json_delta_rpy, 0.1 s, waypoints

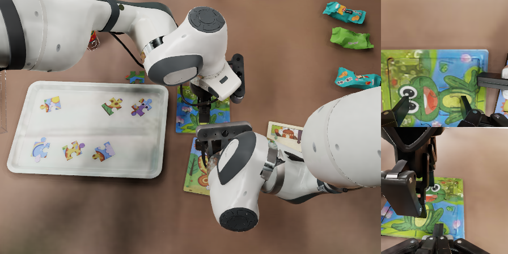R 393 -56 19, 78 9 -62, 11 -99 0, 0. L 463 -19 14, -1 0 -100, -100 -2 1, 74. Camera 8 -14 861, 42 3 -91, 4 -100 -1

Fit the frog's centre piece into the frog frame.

{"right": {"position": {"x": -3.4, "y": -1.0, "z": -17.3}, "rotation": {"roll": -0.2, "pitch": 1.4, "yaw": 0.0}}, "left": {"position": {"x": -0.4, "y": 1.6, "z": 0.5}, "rotation": {"roll": 0.2, "pitch": -0.3, "yaw": 0.9}, "grip": 0.85}}
